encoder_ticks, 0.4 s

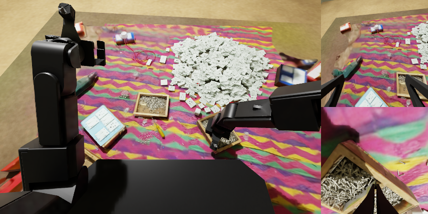R joints -53 29 116 -70 32 41 -5, 448 -230 64, -2 0 -100, 42 91 0, 3. L joints 17 -11 1 112 4 -1 -73, 604 266 446, 83 9 -55, 1 -99 -15, 99. Torso joints 329. Base. Camera 219 24 751, 49 1 -87, 0 -100 -1
1447,2383,3364,1251,2411,2514,1992,3,2244,1920,2059,3327,2091,2032,1215,99,329,0,0,2048

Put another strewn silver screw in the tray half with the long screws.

1451,2420,3349,1247,2461,2496,1964,0,2244,1920,2059,3327,2091,2032,1215,99,329,0,0,2047
